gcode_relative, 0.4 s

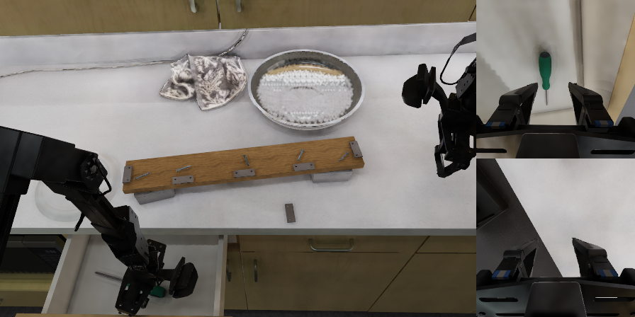R 375 -438 135, -1 0 -100, 87 -49 -1, 62. L 291 210 -93, 4 20 -98, -92 39 4, 56. Camera -6 -18 715, 61 -3 -79, -13 -99 -6

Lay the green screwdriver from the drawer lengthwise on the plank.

T1 G91 G1 X0.0 Y0.0 Z0.0 A0.0 B0.0 C0.0 S63.3
T2 G91 G1 X14.9 Y1.2 Z-10.0 A-0.3 B-1.0 C-1.5 S57.3
